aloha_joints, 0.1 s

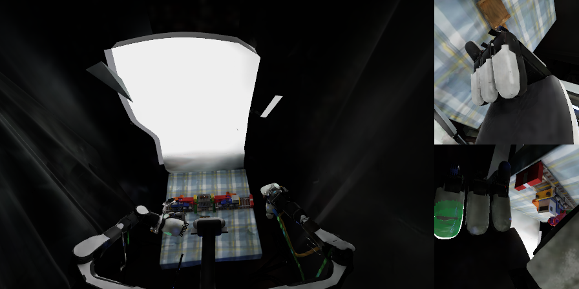R joints -20 -45 65 -21 -26 -35, 434 -296 79, -26 49 -84, -95 2 30, 90, tips 47 137 67, 57 20 76, 27 85 -6, 44 78 -15, 57 75 -29. L joints 37 -52 69 100 -64 59, 398 173 64, 31 3 -95, -47 -87 -17, 50, tips 36 -111 74, 41 -38 81, 19 -77 4, 34 -75 -9, 48 -74 -22. Camera -47 -45 1183, 64 0 -77, -3 -100 -3
[0.638, -0.908, 1.204, 1.751, -1.113, 1.024, 0.53, 0.036, -0.111, 0.074, 0.041, -0.038, 0.081, 0.019, -0.077, 0.004, 0.034, -0.075, -0.009, 0.048, -0.074, -0.022, -0.349, -0.787, 1.141, -0.370, -0.453, -0.614, 0.94, 0.047, 0.137, 0.067, 0.057, 0.020, 0.076, 0.027, 0.085, -0.006, 0.044, 0.078, -0.015, 0.057, 0.075, -0.029]

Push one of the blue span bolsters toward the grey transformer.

[0.618, -0.987, 1.432, 1.825, -1.317, 1.086, 0.63, 0.036, -0.111, 0.074, 0.041, -0.037, 0.081, 0.019, -0.077, 0.004, 0.034, -0.075, -0.009, 0.048, -0.074, -0.022, -0.349, -0.787, 1.141, -0.369, -0.453, -0.614, 1.00, 0.047, 0.136, 0.067, 0.057, 0.020, 0.076, 0.027, 0.085, -0.006, 0.044, 0.078, -0.015, 0.057, 0.075, -0.029]
